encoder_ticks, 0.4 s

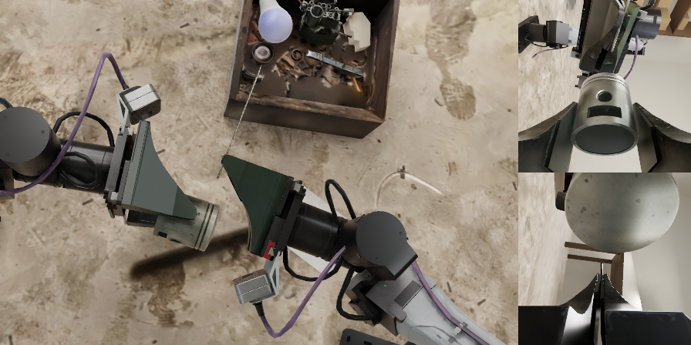R joints 60 72 36 37 -28 -100, 164 -16 291, 4 100 1, -19 0 98, 1. L joints -64 68 34 33 16 -95, 94 18 286, 17 -99 -1, 9 0 100, 57. Camera 11 3 866, 27 -9 -96, 30 -94 17
2732,2872,2461,2464,1731,907,1,1317,2822,2439,2420,2231,970,57

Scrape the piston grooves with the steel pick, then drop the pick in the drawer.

2741,2873,2459,2463,1729,845,0,1329,2822,2437,2398,2234,909,15
